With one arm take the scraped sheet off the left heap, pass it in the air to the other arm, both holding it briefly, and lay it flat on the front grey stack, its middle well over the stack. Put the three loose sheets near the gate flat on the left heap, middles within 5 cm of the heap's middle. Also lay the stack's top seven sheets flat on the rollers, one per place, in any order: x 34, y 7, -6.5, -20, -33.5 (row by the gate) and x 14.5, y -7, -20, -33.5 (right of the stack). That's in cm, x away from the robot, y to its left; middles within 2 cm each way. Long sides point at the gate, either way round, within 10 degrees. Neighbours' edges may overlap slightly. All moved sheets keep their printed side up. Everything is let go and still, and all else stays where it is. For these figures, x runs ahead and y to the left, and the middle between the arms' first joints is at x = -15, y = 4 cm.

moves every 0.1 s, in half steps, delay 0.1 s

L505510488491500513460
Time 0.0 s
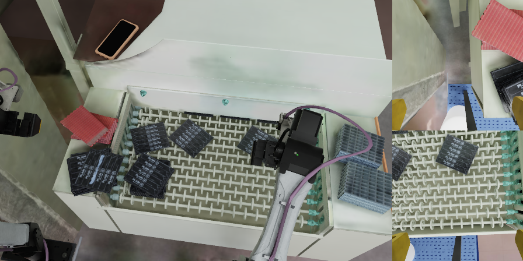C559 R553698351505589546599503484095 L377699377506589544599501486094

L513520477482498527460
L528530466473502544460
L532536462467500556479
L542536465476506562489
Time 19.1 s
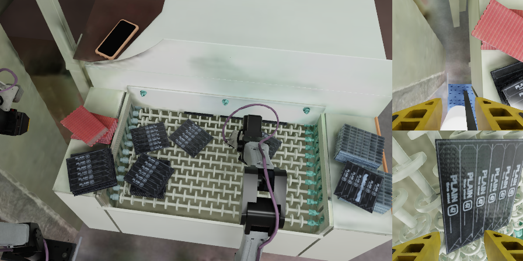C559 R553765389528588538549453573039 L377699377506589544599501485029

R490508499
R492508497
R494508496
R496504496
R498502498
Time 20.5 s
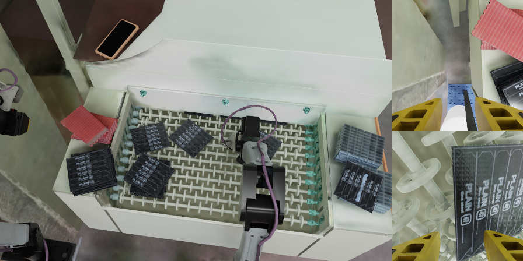C559 R551769388525591534551458575039 L377699377506589544599501485029

R506498506
R508502505500502502500
R508508505
R508514505498502502500
R510514501
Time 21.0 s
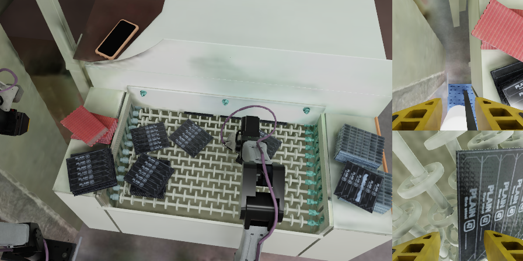C559 R551770389524591534551459576039 L377699377506589544599501485029

R510508503
R510502503
R510500503
R508502503
R510502503
R508500503
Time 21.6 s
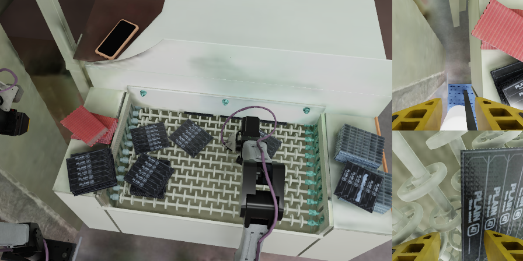C559 R551771389524592533551460576039 L377699377506589544599501485029

R508500501
R508500501
R508500501
R513500509
R515500517
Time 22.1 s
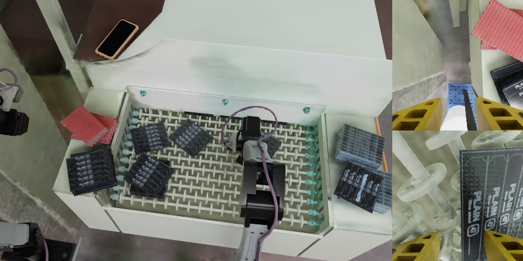C559 R551772389523592533552460576039 L377699377506589544599501485029

R519498521
R522498527506500496500
R524496529508500496500
R524502529510500493500
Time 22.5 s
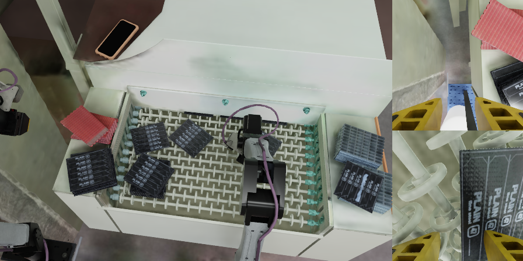C559 R551772389520593530553464577039 L377699377506589544599501485029

R524508531508500494500
R524512531510500493500
R524510531510500493500
R524510531511500491500
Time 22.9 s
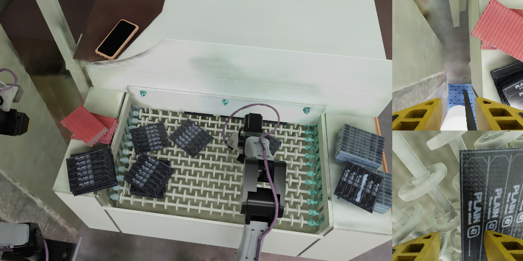C559 R551772389519594528553466577039 L377699377506589544599501485029

R524510531511500491500
R524510531511500491500
R524510531511500491500
R524510531511500491500
R524510531511500491500
R524510531511500491500
R511506509511502491500
R497502490509504491500
R501486492511502489500
R506468496511500487500
R510460499511500487500
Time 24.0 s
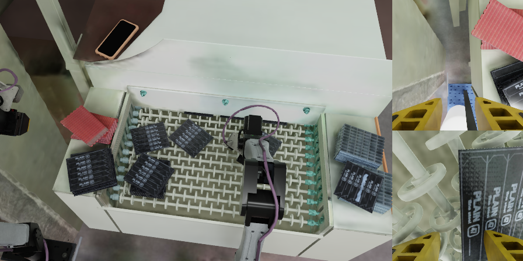C559 R551772389520593531553463576039 L377699377506589544599501485029

R508454501515500485500
R508456499513500485500
R508462497511500487500
R502472496507498492500
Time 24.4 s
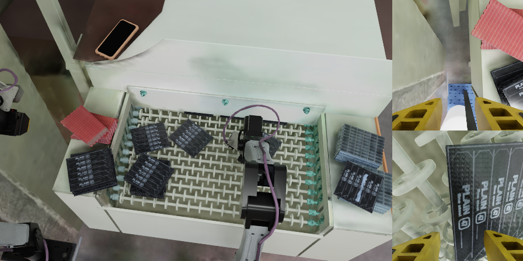C559 R553769389524591535553458574039 L377699377506589544599501485029

R498476494506498494500
R496476494506498496500
R496474496506498496500
R494478498504496496500
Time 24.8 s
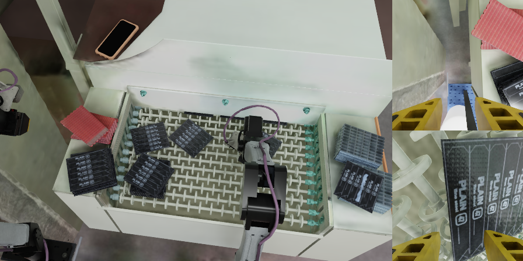C559 R553768389525590536553456573039 L377699377506589544599501485029

R494486500
R496498498
R498504496
R500504496
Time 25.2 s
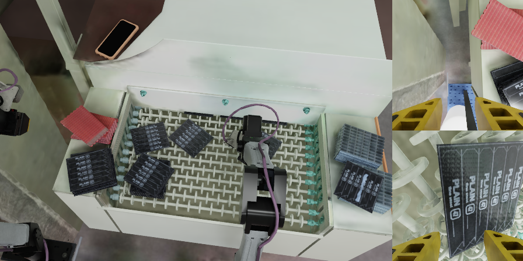C559 R553766389526589538551454572039 L377699377506589544599501485029

hold
hold
hold
R484508507500500500495
R471512514500500500495
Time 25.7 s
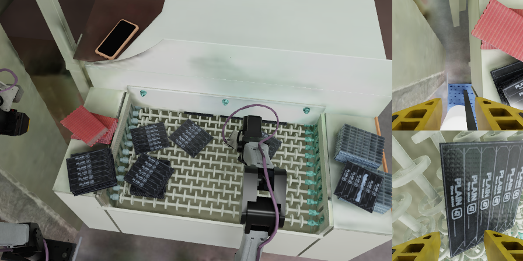C559 R552766389526589537551454573038 L377699377506589544599501485029

R469514516500500500494
R471520518500502502494
R481522519498506502494
R485522521498506502495
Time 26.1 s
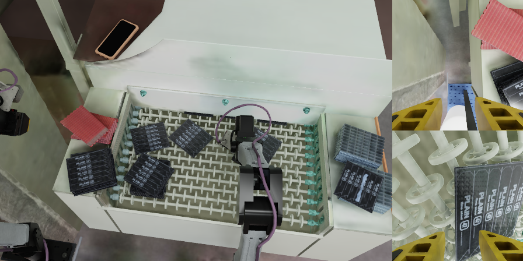C559 R547766390526589538548454575029 L377699377506589544599501485029

R485518523500506502500
R485518519500506500500
R489518515500506500500
R495522514498506502500
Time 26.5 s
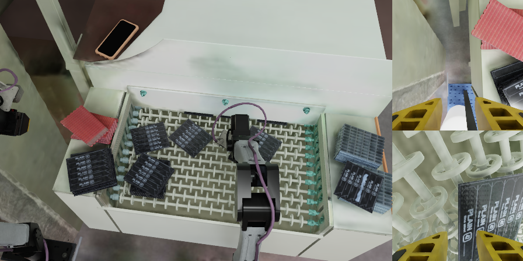C559 R545768391526589538548454575026 L377699377506589544599501485029

R501524514496506504500
R503524514496506504500
R503520510498506504500
R502518506498506504500
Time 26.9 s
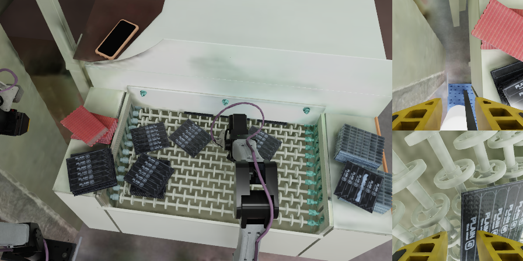C559 R544769392526589537548455575026 L377699377506589544599501485029

R502516506498506504500
R502516506498506504500
R502516506498506504500
R502516506498506504500
R502512506
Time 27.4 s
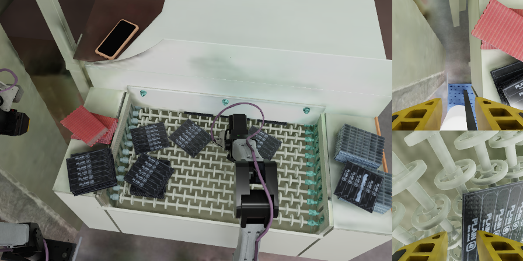C559 R544770392526589537549455575026 L377699377506589544599501485029

R502506506
R500500504
hold
hold
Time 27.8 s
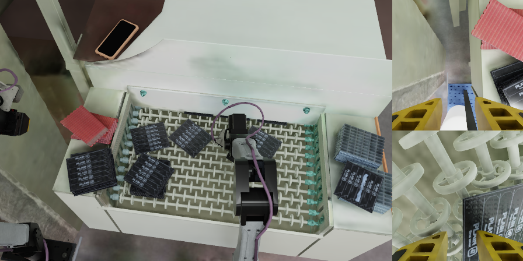C559 R544771393526589536550455574026 L377699377506589544599501485029

hold
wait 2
R504502508
R509502513500498500500
R511502515
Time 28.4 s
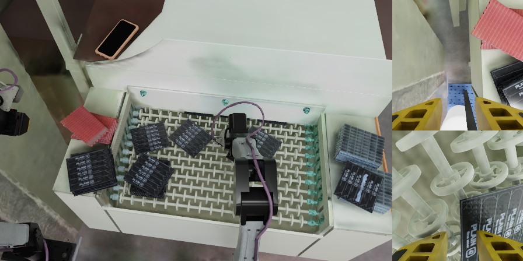C559 R544771394526589536551455574026 L377699377506589544599501485029

R509500513500498498500
R507500510
R506506506
R506512502498496498500
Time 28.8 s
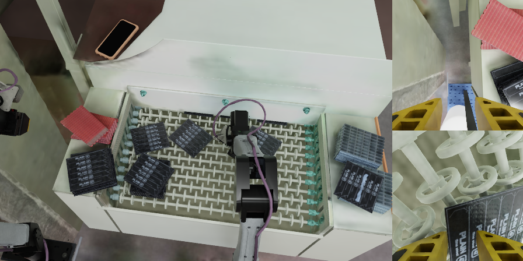C559 R545771397526589537552455573026 L377699377506589544599501485029

R508514499
R506514498
R506512496494496498500
R504512494494496498500
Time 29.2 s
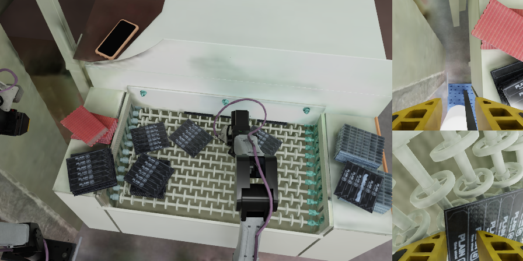C559 R545771398525589538552454572025 L377699377506589544599501485029

R503512492494496498500
R503510492494498498500
R505510492494498498500
R505510492494498498500
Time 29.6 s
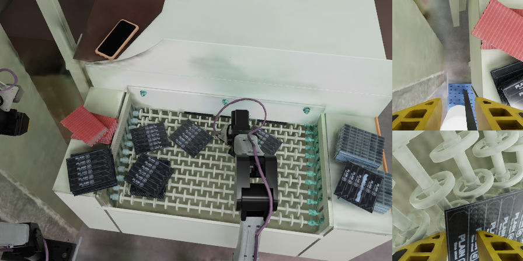C559 R545771398525589538551455573025 L377699377506589544599501485029

R503510492
R503510492
R499498484505500492474
R494486476515500485474
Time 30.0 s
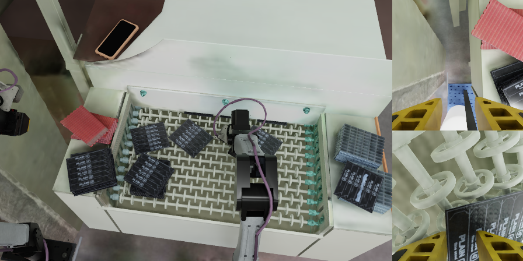C559 R545771398525589538551455573021 L377699377506589544599501485029

R490472469525500478485
R485462455525502476489
R479438459527502476490
R484420471531502476491
